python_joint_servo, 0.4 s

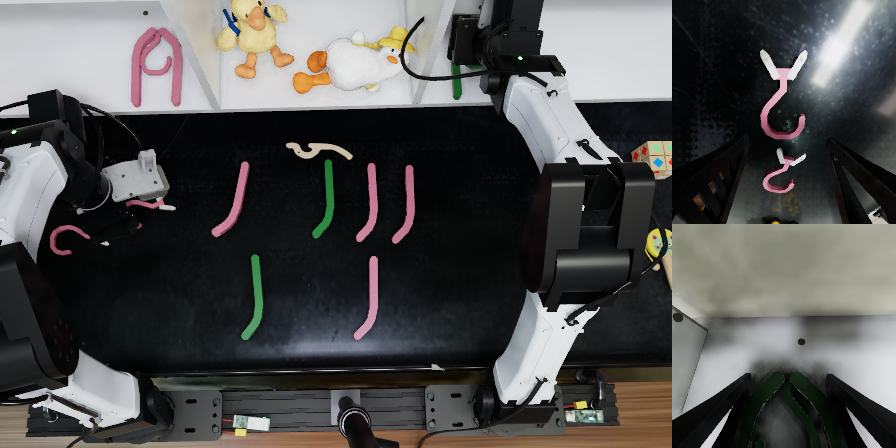R joints 1 121 88 -8 0 0, 576 -250 112, 74 0 -67, 0 -100 -1, 64. L joints 13 104 67 -55 3 79, 304 307 44, -2 -6 -100, -92 -40 4, 68. Camera 67 -9 891, 24 -2 -97, -2 -100 1
right.servo_j([0.010, 2.118, 1.527, -0.134, -0.006, 0.006])
right.gripper.move(0.064)
left.servo_j([0.229, 1.812, 1.173, -0.956, 0.058, 1.384])
left.gripper.move(0.068)

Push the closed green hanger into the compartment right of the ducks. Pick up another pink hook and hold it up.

right.servo_j([0.010, 2.117, 1.519, -0.128, -0.005, 0.004])
right.gripper.move(0.063)
left.servo_j([0.411, 1.776, 1.118, -0.939, 0.433, 1.602])
